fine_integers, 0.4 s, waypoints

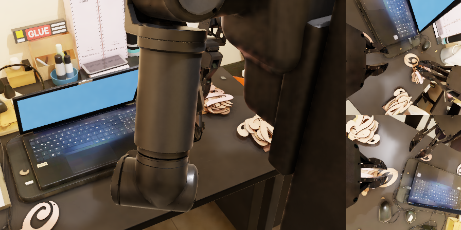R 439 -71 82, -7 30 -95, 96 27 1, 23. L 308 35 61, 50 -25 -83, -46 -89 0, 31. Camera -487 483 838, 70 -37 -61, -46 -89 0
43905,-7133,8198,-17391,-23043,-2890,2268,30806,3471,6098,28019,-6773,8601,3105

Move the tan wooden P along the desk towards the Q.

43399,-4608,4881,-17439,-23228,-2541,2403,27129,7911,4422,29014,-4525,8399,3142
